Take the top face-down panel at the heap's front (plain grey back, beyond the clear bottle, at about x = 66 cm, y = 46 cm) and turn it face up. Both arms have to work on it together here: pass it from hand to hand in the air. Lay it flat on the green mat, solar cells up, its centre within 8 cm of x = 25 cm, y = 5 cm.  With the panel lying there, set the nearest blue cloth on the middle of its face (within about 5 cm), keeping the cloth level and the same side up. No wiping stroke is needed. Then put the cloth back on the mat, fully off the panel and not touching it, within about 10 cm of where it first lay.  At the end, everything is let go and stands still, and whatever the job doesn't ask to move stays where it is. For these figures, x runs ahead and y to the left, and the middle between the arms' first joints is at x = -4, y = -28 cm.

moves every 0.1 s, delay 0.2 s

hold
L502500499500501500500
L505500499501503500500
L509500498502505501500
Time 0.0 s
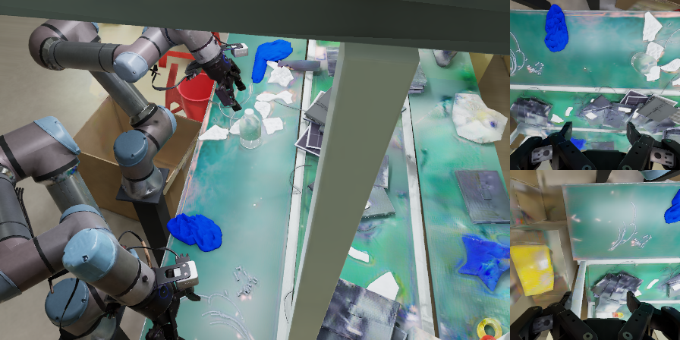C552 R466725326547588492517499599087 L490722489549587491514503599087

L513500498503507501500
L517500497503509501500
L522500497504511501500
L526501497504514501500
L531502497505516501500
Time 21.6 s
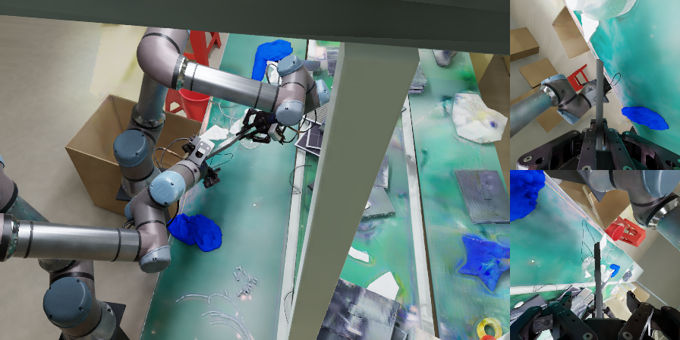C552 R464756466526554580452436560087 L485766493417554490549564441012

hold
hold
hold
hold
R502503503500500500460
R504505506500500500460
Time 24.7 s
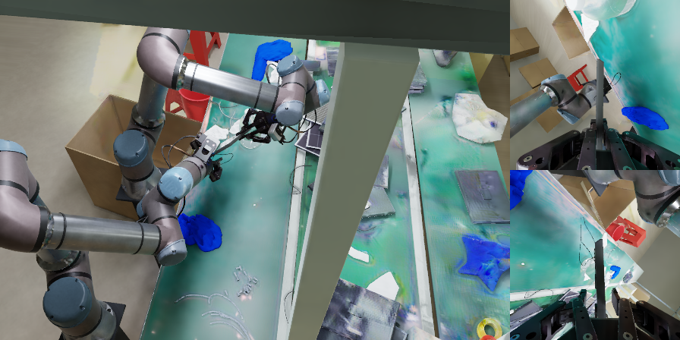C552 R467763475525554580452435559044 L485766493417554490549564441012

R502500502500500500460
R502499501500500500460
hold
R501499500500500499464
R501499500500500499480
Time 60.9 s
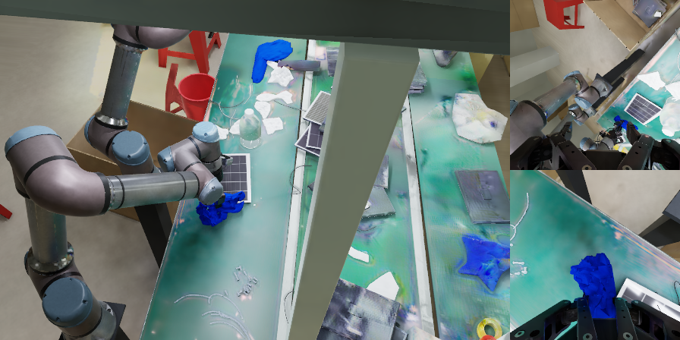C552 R467811458506599487445514582033 L448732589463553424576565509087

R532501527503454493490
R531500526502454492490
R531499525502455492490
R529499525501456491490
R528498524500457491490
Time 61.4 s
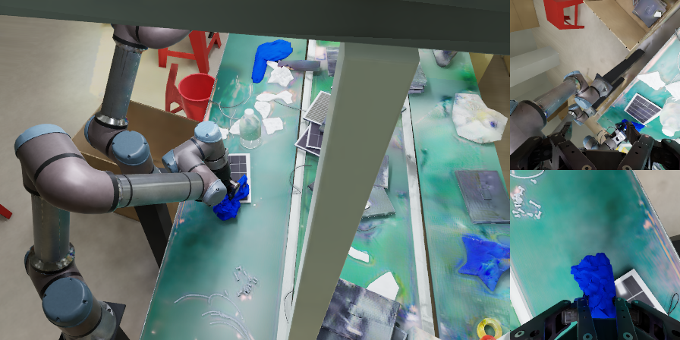C552 R476811466517599496414516548033 L448732589463553424576565509087

R527497522499459490490
R526497521498461490490
R524496520497463490490
R522496518497466490490
R520496517497469490490
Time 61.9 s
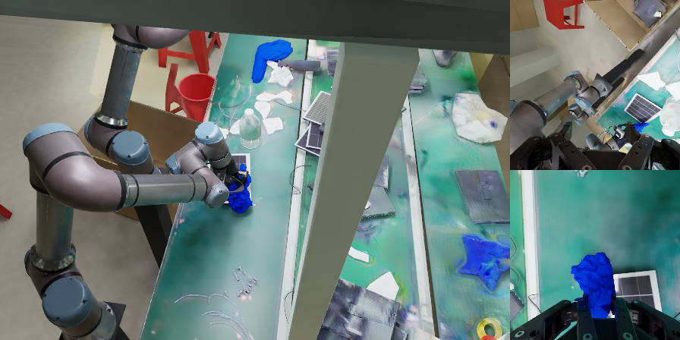C552 R483811473526597505403525507033 L448732589463553424576565509087

R518496515497472491490
R516496514497475492490
R514497512497478493490
R512497510497482494490
R510498508498486495490
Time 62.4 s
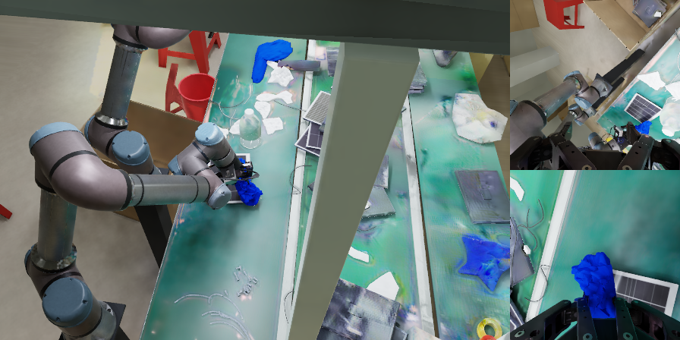C552 R488810478532594511409534478033 L448732589463553424576565509087

R508498506499490496490
R505498504499494497490
R504499503500496498490
R502499502
hold
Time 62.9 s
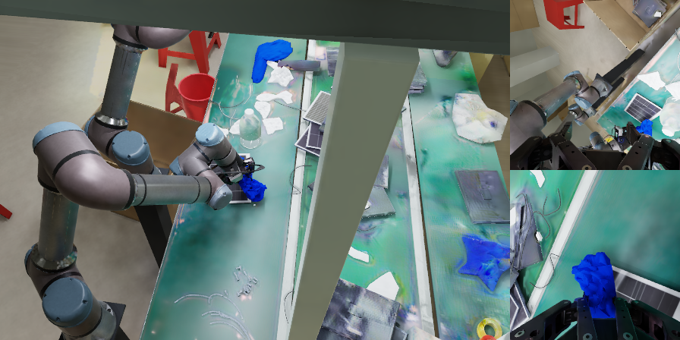C552 R491809480534593514413537466033 L448732589463553424576565509087

hold
hold
R500501500
R499502501
R499502501
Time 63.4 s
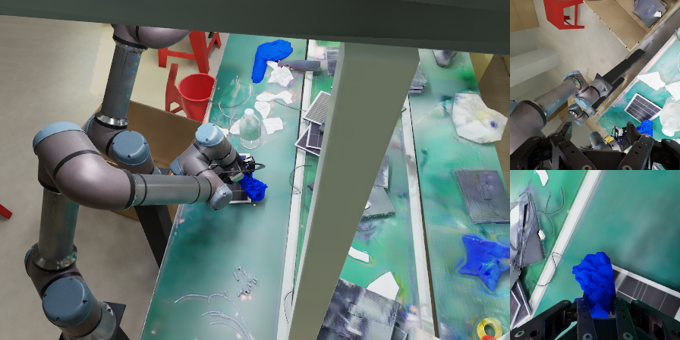C552 R491809480535593514414538465033 L448732589463553424576565509087

R498503502
R497503502
R497503502
R497503502
R497502502
R497502503
R497502503
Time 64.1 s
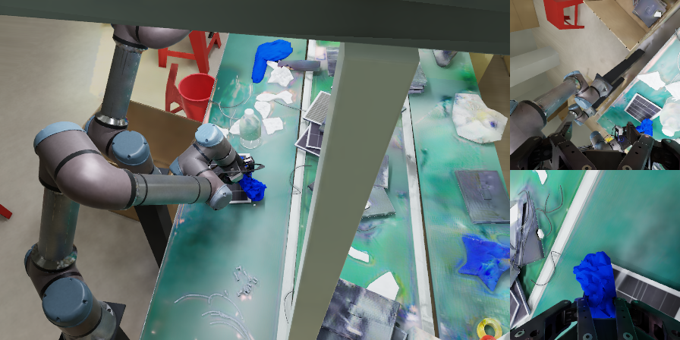C552 R490810481535593515414538465033 L448732589463553424576565509087

R497503503
R497503503
R497502503
R497502502
R498502502
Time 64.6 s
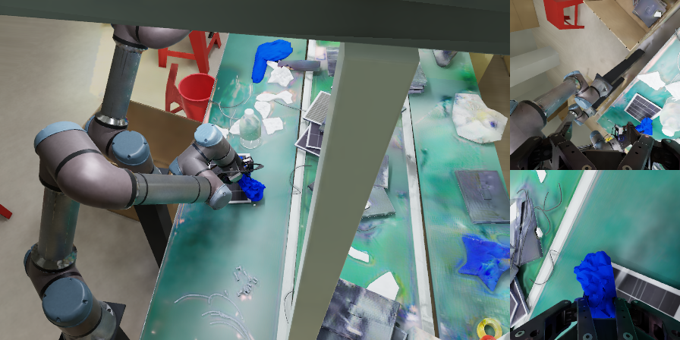C552 R490811482535593515414538465033 L448732589463553424576565509087

R498502502
R497503502
R497503502
R497503503
R497503503
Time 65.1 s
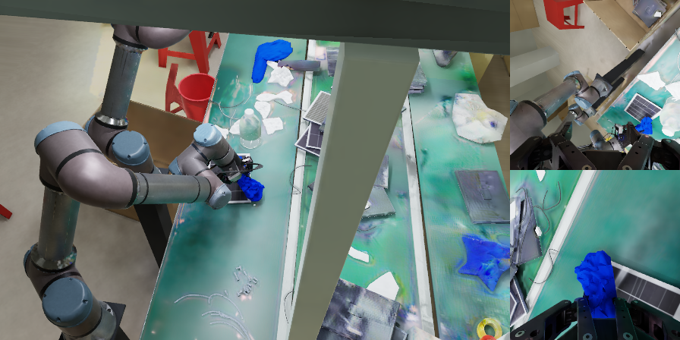C552 R489811482535593515414538465033 L448732589463553424576565509087

R497503503
R497502503
R497502502
R498502502
R498502502
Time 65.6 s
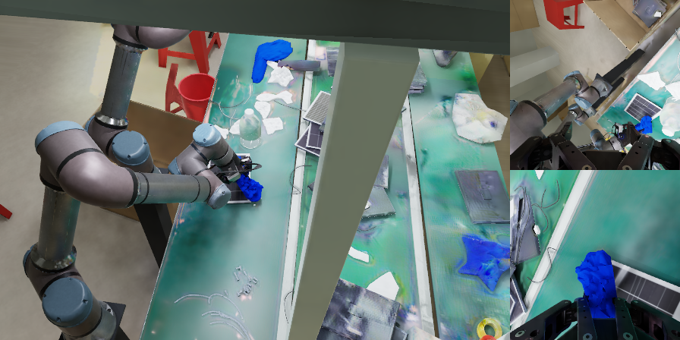C552 R488812483535593515414538465033 L448732589463553424576565509087

R497502502
R497502503
R497503503
R497503503
R497503503
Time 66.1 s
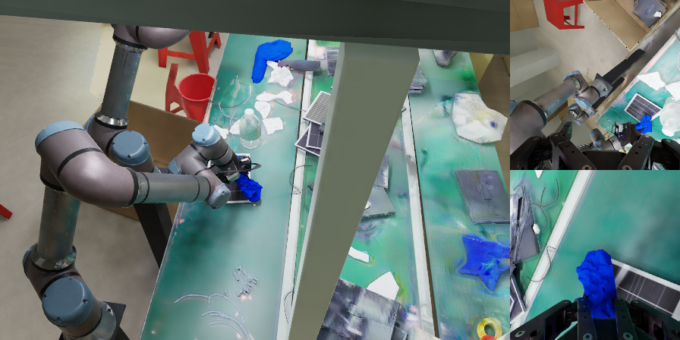C552 R488813484535593515414538465032 L448732589463553424576565509087

R498502502
R498502502
R498502502
R497502503
R497502503
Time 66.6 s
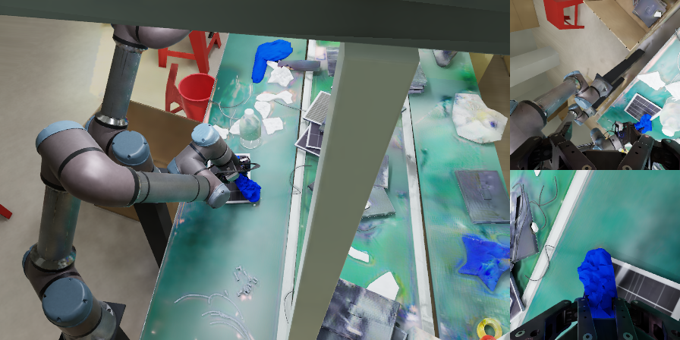C552 R487814484535593515414538465032 L448732589463553424576565509087

R497502503
R497502503
R498502503
R498502503
R498502503
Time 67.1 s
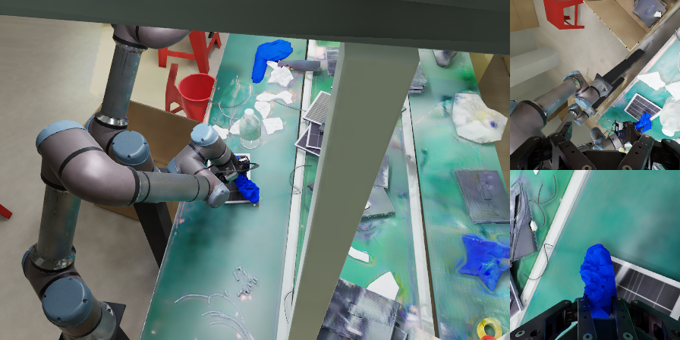C552 R486815485535593514414538465032 L448732589463553424576565509087

R498502503
R498502503
R498502503
R498501503
R498501503
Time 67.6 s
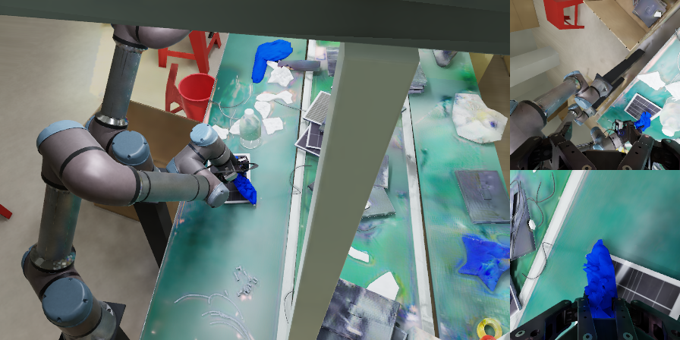C552 R485815486535593514414538465032 L448732589463553424576565509087

R498501503
R498501503
R498502503
R498502503
R498502503
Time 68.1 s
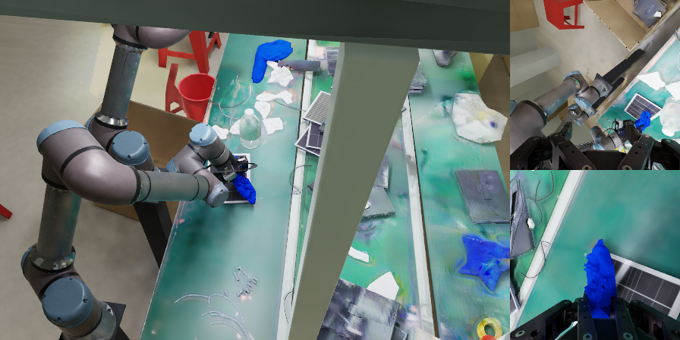C552 R485816486535593514414538465032 L448732589463553424576565509087

R498502503
R498501503
R498501503
R498501503
R498501504
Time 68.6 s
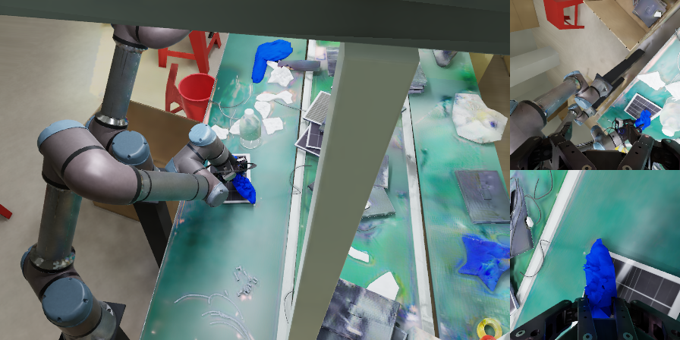C552 R484817487535593514414538465032 L448732589463553424576565509087

R498502504
R498502504
R498502503
R498502503
R498501503
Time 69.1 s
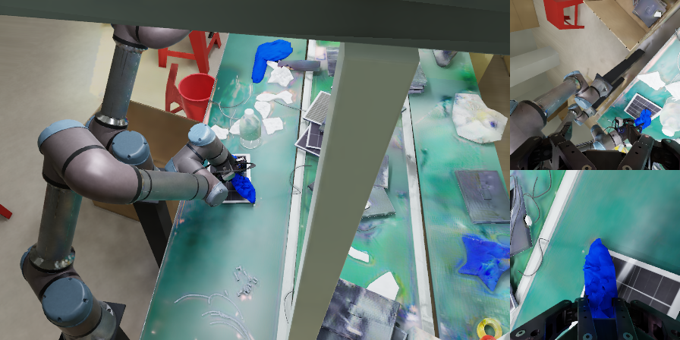C552 R483818488535593514414538465031 L448732589463553424576565509087

R498501503
R498501503
R498501503
R498501503
R498501504
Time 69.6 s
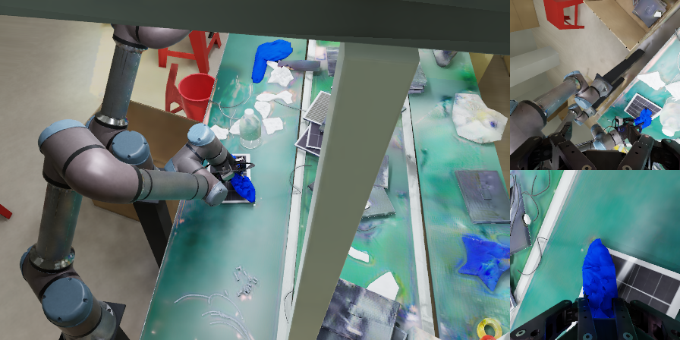C552 R483818488535593514414538465031 L448732589463553424576565509087

R498502504
R498502504
R498502503
R498501503
R498501503
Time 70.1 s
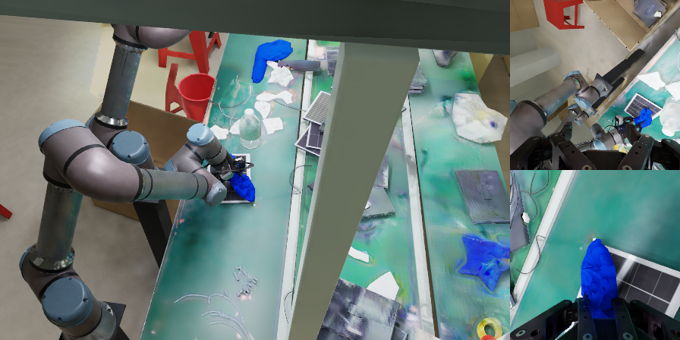C552 R482819489535593514414538465031 L448732589463553424576565509087

R498501503
R498502503
R498502504
R498502504
R498501504
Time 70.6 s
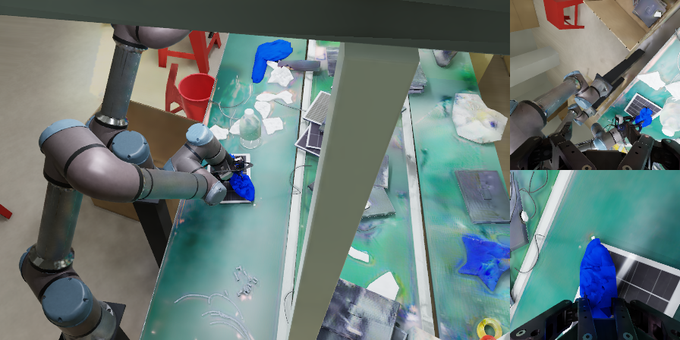C552 R481820490535593514414538465031 L448732589463553424576565509087

R498501503
R498501503
R498502503
R498502503
R498502504
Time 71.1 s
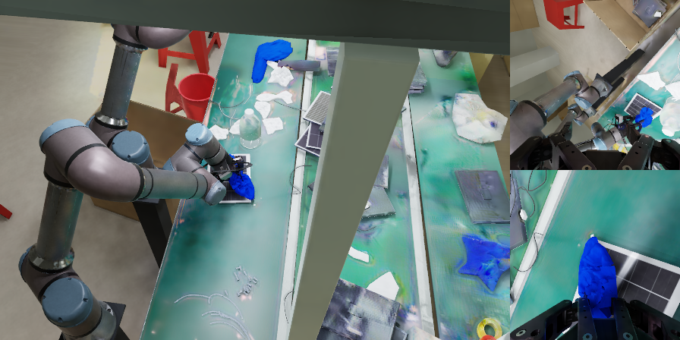C552 R481820491535593514414538465031 L448732589463553424576565509087

R498502504
R498501503
R498501503
R498501503
R498502503
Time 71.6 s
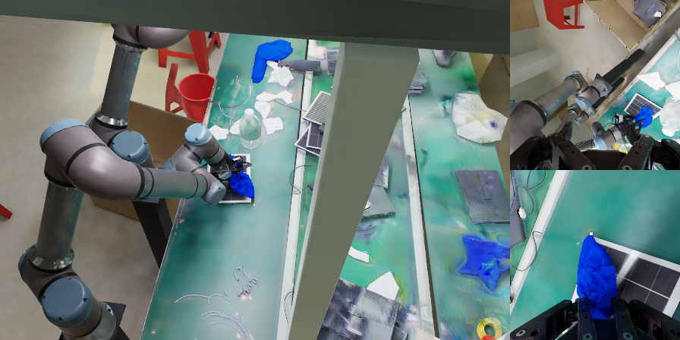C552 R480821491535593514414538465031 L448732589463553424576565509087

R497502503
R497502504
R500500500
R500500500
hold
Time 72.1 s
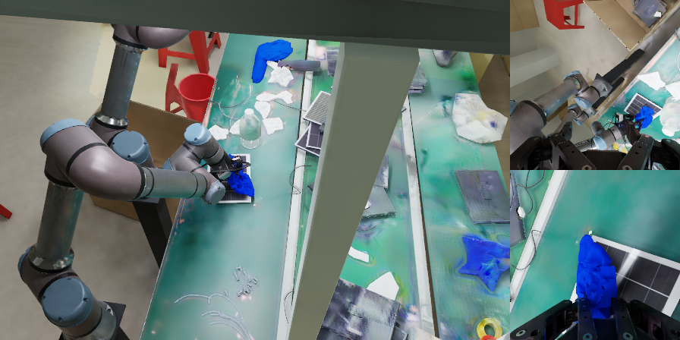C552 R480822492535593514414538465031 L448732589463553424576565509087

hold
hold
hold
hold
hold
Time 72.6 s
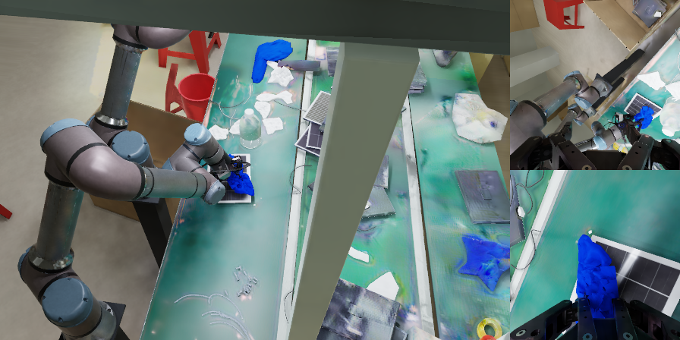C552 R480822492535593514414538465031 L448732589463553424576565509087

hold
hold
hold
hold
hold
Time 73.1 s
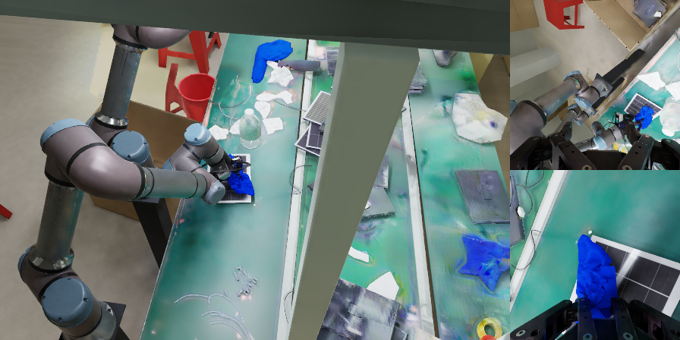C552 R480822492535593514414538465031 L448732589463553424576565509087

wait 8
R498497500500500500522
R496495499500500500522
R494491498500500500540
R491488497500500500540
R489484496500500500540
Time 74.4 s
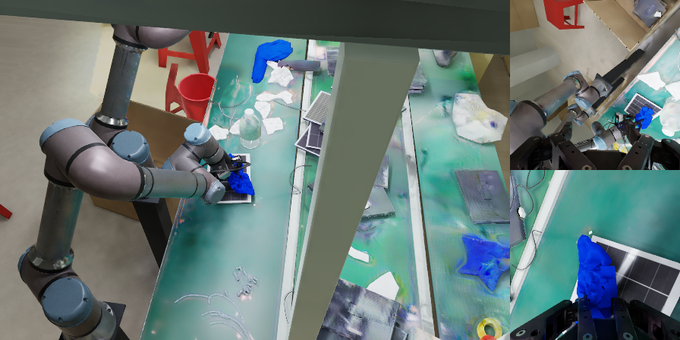C552 R480821492535592515414538465031 L448732589463553424576565509087

R489481496500500500540
R492485496500500500528
R494489497500500500517
R496494498500500500517
R497498499499500501511
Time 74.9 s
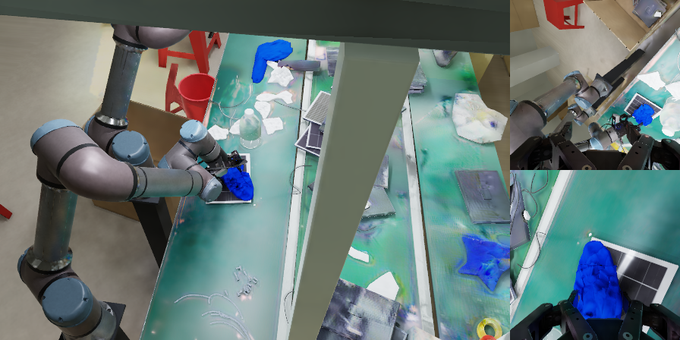C552 R477816491535592515414538466077 L448732589463553424576565509087

R498500499
hold
hold
hold
hold
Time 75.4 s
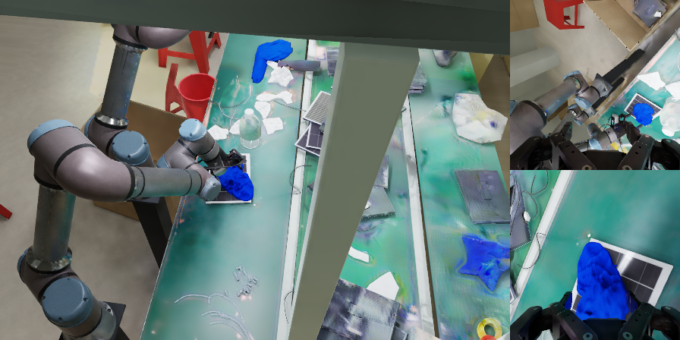C552 R476815490535593514414537465087 L448732589463553424576565509087

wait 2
R500501500
R499502500
R499503500
R498504500
R498505500
R497506500
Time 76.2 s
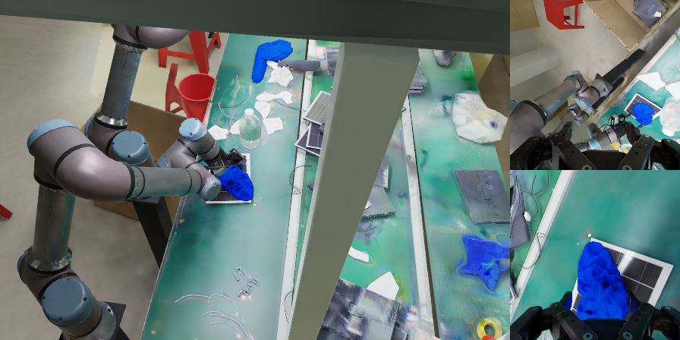C552 R477815491535593514414538465087 L448732589463553424576565509087

R497506500
R497506500
R497507499
R497507499
R497507499
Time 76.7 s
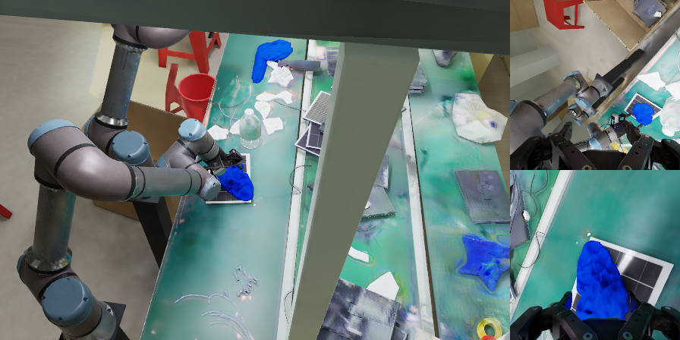C552 R476816491535593514414538465087 L448732589463553424576565509087

R497507499
R497506499
R497506499
R498506499
R498506499
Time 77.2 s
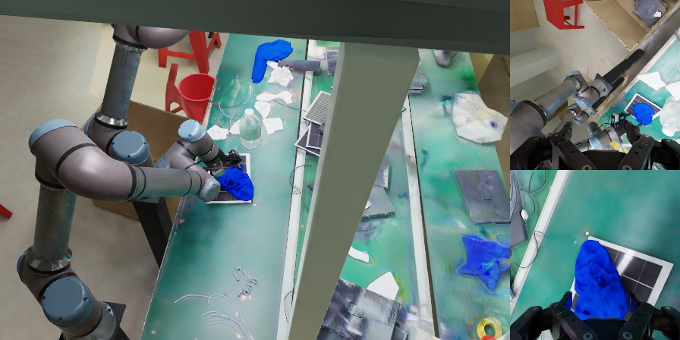C552 R475817491535593514414538465087 L448732589463553424576565509087

R498506500
R497507500
R497507500
R497507499
R497507499
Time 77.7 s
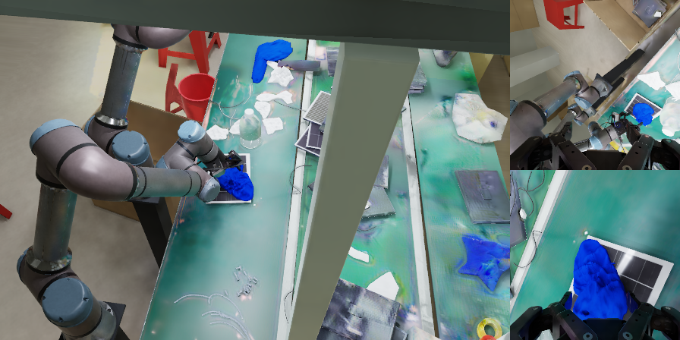C552 R475818491535593514414538465087 L448732589463553424576565509087

R497506499
R497506499
R497506499
R497506499
R497507499
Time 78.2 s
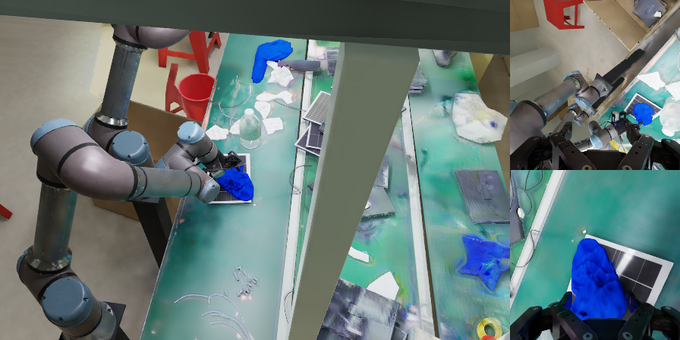C552 R475819491535593514414538465087 L448732589463553424576565509087

R497507499
R497507499
R497507500
R498506500
R498506499
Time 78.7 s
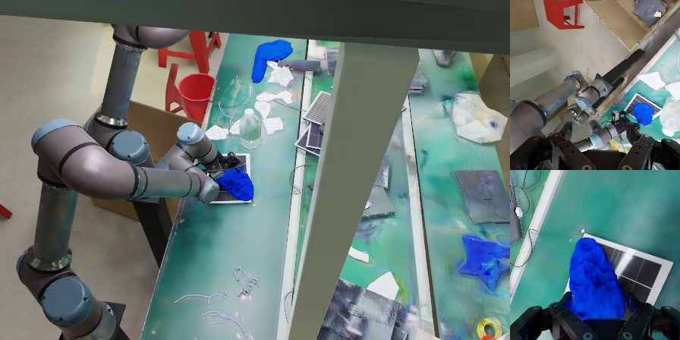C552 R474821491535593514414538465087 L448732589463553424576565509087

R498506499
R498506499
R498506499
R499507499
R499507499
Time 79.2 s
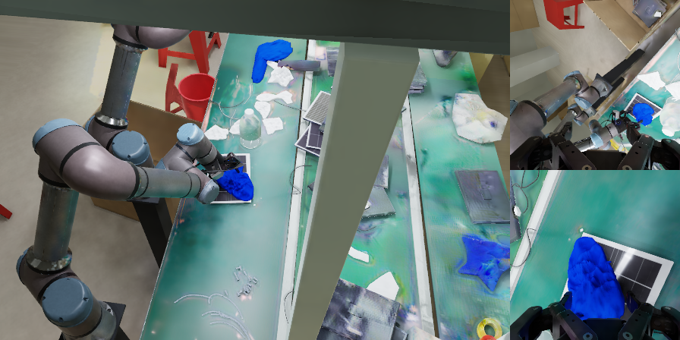C552 R474822492535593514414538465087 L448732589463553424576565509087

R499507499
R499506499
R499506498
R499506498
R499507498
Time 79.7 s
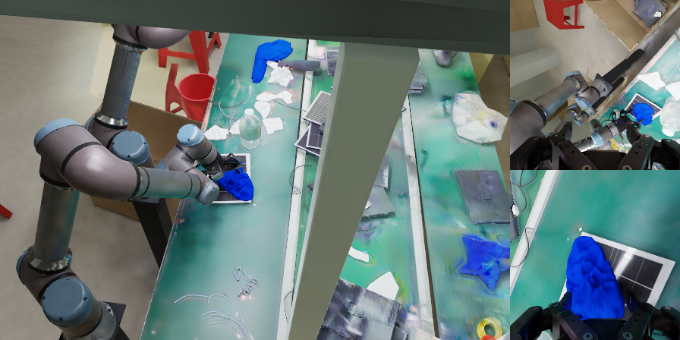C552 R474823492535593514414538465087 L448732589463553424576565509087

R499507498
R499507499
R499507499
R499507499
R499506499
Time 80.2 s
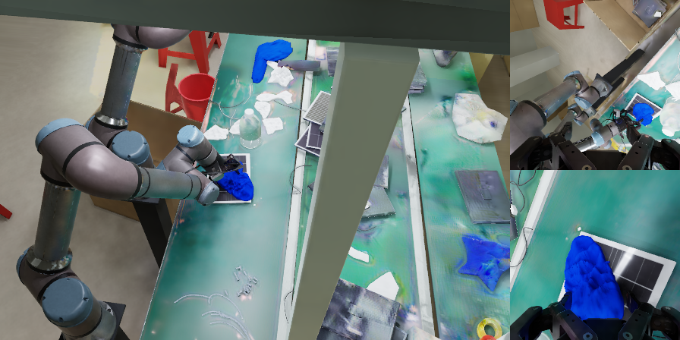C552 R474824492535593514414538465087 L448732589463553424576565509087

R499505498
R499504498
R499504498
R499503499
R499502499
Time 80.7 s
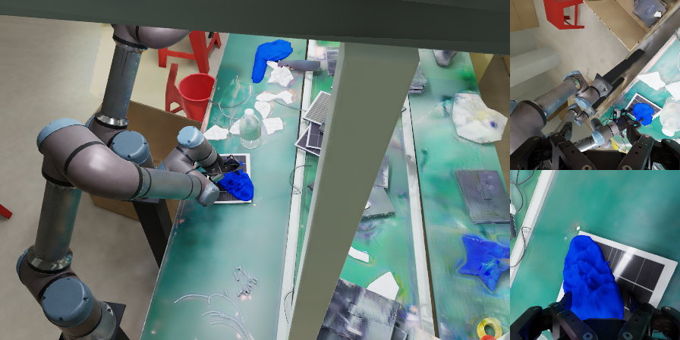C552 R474825492535593514414538465087 L448732589463553424576565509087

R500500500
hold
R500499500
R500498500
R500497501
R501496501
R501496502
R502495502
R502494503
R502494503
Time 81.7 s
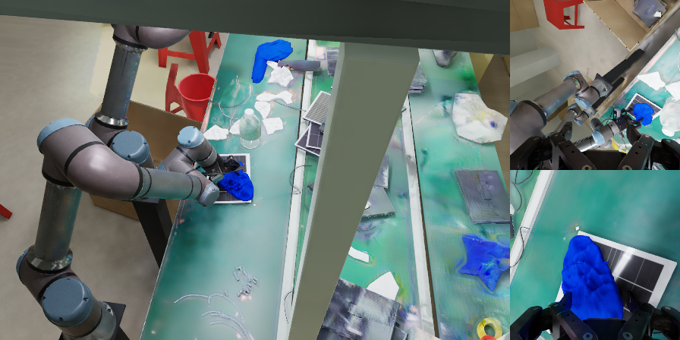C552 R474825491534593514414537465087 L448732589463553424576565509087

R505493504501500499483
R507493504501500499483
R509494505501500499483
R509495504
R509497504501500499474
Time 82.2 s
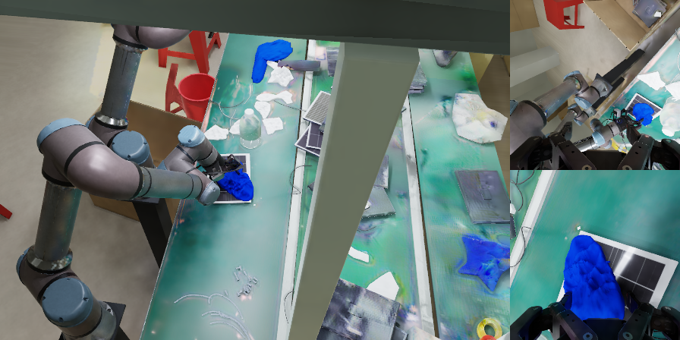C552 R474824492535593514414537465081 L448732589463553424576565509087

R509497504501500499485
R508496504501500500485
R508496504501500500485
R508497504500500500476
R507497503500500500485
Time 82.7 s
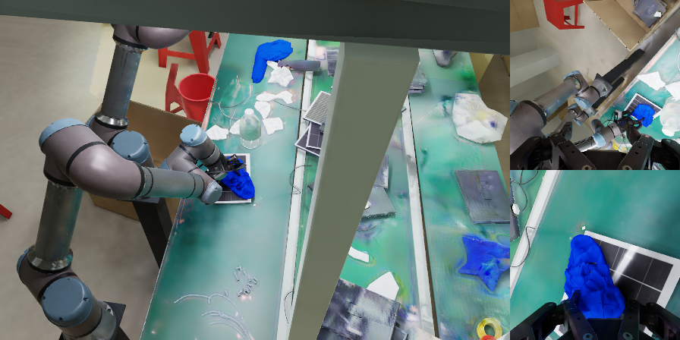C552 R477824493535593515414538465055 L448732589463553424576565509087

R507497503500500500485
R507497503500500500485
R507498503500500500491
R506498503
R505498503
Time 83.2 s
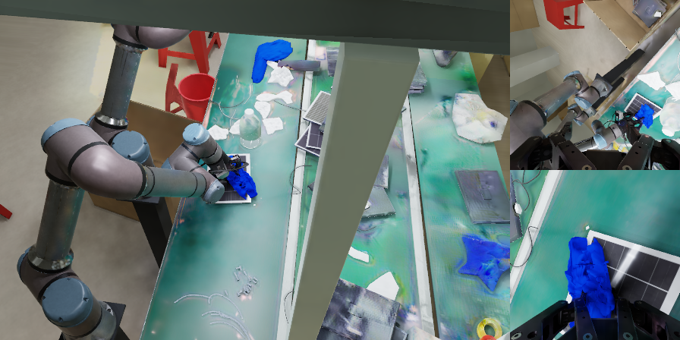C552 R478823494535593514414538465040 L448732589463553424576565509087

R505497502500500499485
R504497502500500499485
R505497502500500499485
R505497502
R505497503500500500489
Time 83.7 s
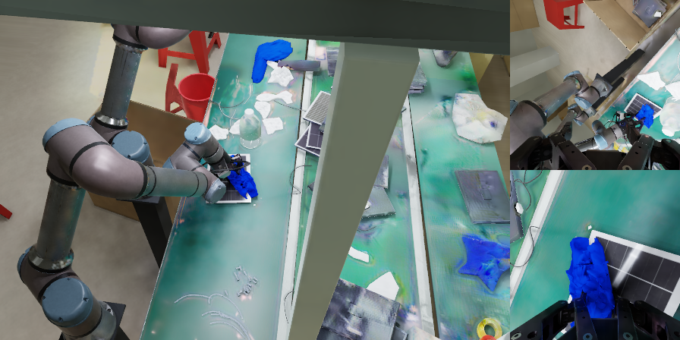C552 R480823494535593514414538465036 L448732589463553424576565509087

R505497503501500500489
R505497502501500500490
R505498502
R504499502
R504499502
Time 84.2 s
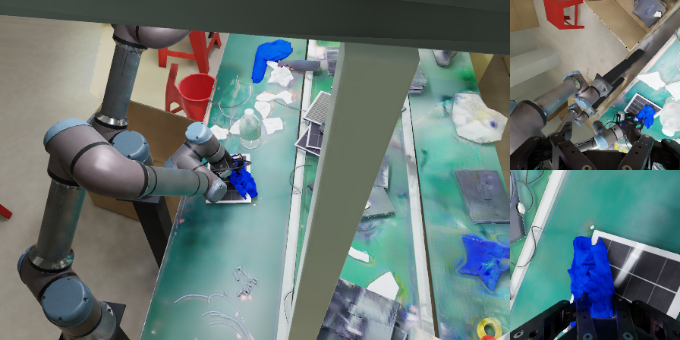C552 R481823495535593514414538465036 L448732589463553424576565509087

R503499502
R502499502
R502498501
R502498501
R501498501
R501498501
R501498501
hold
R501499501
hold
R501501500
hold
R500503500
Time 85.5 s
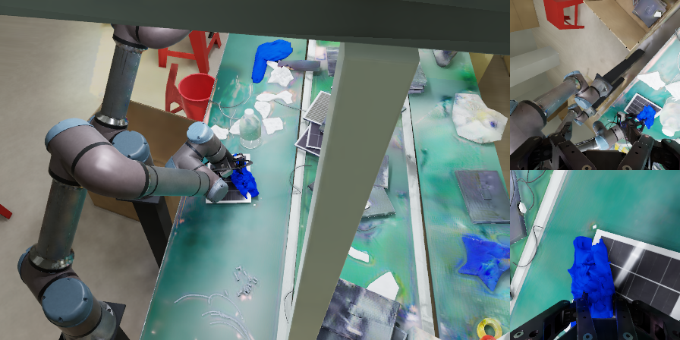C552 R482823495535592515414538466035 L448732589463553424576565509087

R500500500
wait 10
R500489500
R500477500
R500466500
R500458500
R500454500
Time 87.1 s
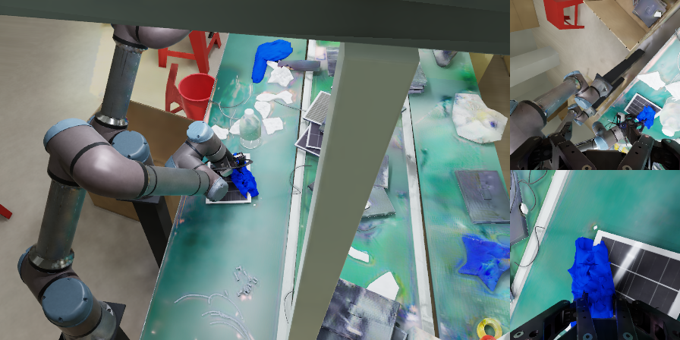C552 R482820495535592515414538466035 L448732589463553424576565509087

R500452500
R500463500
R500474500
R500485500
R500492500
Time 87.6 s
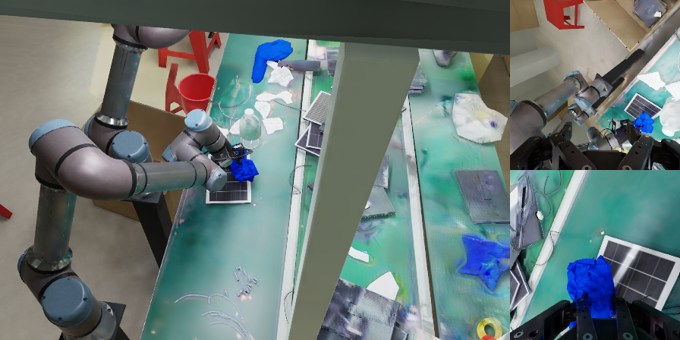C552 R482807495535592515414538466035 L448732589463553424576565509087

R501497500
R501500501
R501502501
R500503500
R500503500
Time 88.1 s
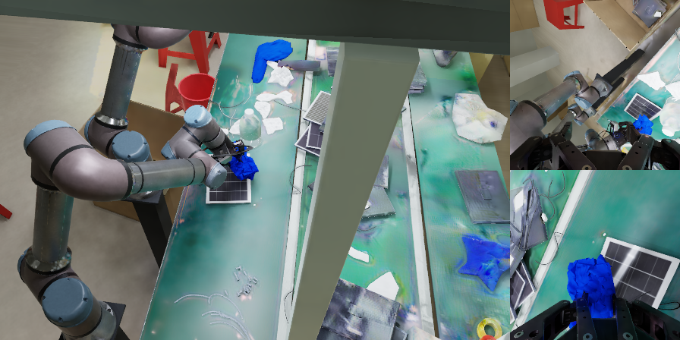C552 R482804495535592515414538466035 L448732589463553424576565509087

R500504500
R500503500
R499503499
R499502499
hold
hold
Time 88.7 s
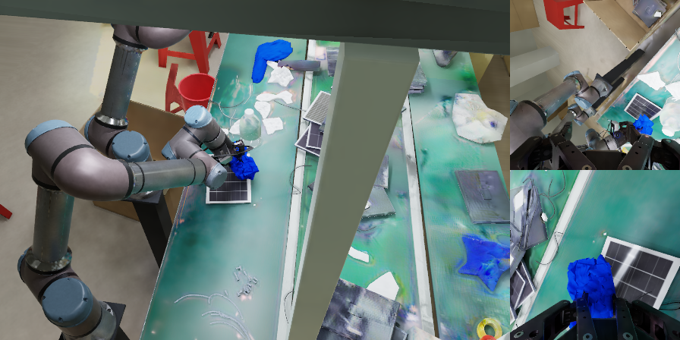C552 R482805495535592515414539466035 L448732589463553424576565509087

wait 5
R499499498500503501490
R497500495501505502490
R494501491501509503490
R492502487502513504490
R489504483502518505490
